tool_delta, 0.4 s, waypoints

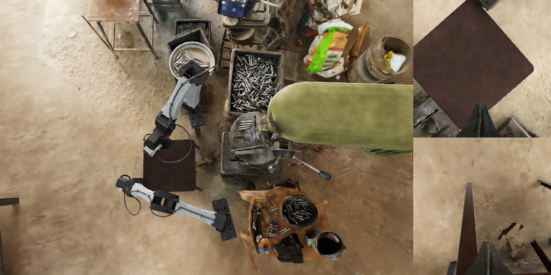R -422 1560 -14, -10 99 4, -2 -4 100, 0. L -241 1234 181, -26 91 -33, -78 0 62, 0. Camera 1666, 0 98 19, 100 0 0

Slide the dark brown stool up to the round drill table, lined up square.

R442484515504476492500 L500500500
